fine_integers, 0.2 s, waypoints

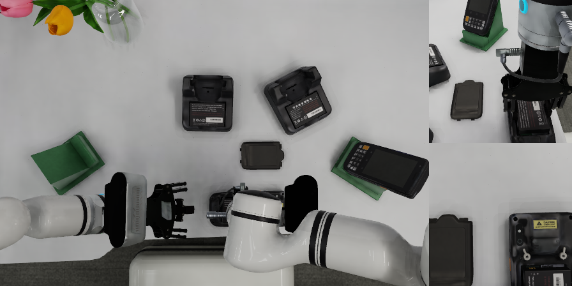R 252 -52 39, -1 0 -100, -100 2 1, 46. L 259 42 98, -2 -70 -71, -100 3 0, 0. Camera 296 -4 878, 10 -1 -99, -3 -100 0
25166,-5210,3923,21969,-22374,-45,4565,25922,4247,9836,17316,-17834,7135,0

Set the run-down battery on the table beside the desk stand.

25365,-5486,5522,21952,-22406,-3,0,25931,4266,9826,17327,-17843,7128,0
